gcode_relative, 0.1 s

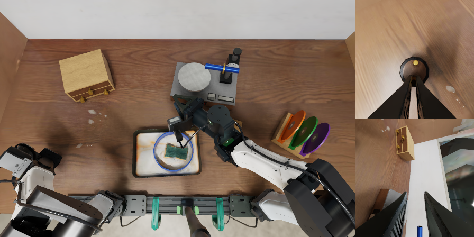R 339 41 191, 67 72 -20, 26 3 97, 33. L 153 524 59, 28 47 -84, 87 -50 1, 9. Camera 64 35 786, 34 0 -94, 0 -100 0

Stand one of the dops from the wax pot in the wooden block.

T1 G91 G1 X0.0 Y0.0 Z0.0 A0.0 B0.0 C0.0 S35.5
T2 G91 G1 X0.6 Y0.7 Z8.2 A0.1 B-0.1 C0.0 S0.0
